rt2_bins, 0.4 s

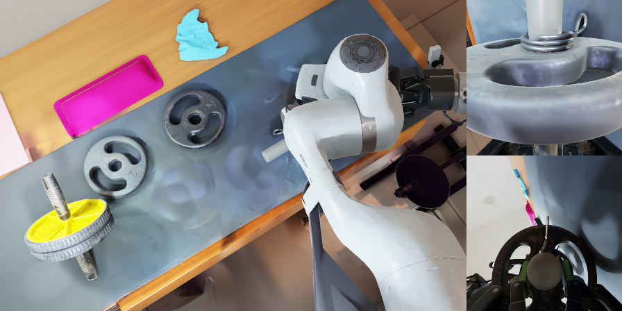R 557 -353 72, 60 75 -29, -43 0 -90, 43. L 558 -242 66, 0 -9 -100, 100 0 0, 28. Camera 390 119 1005, 22 -14 -97, -53 -85 0

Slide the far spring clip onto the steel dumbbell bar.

0 113 107 136 127 128 127 76 128 129 128 127 128 128 236
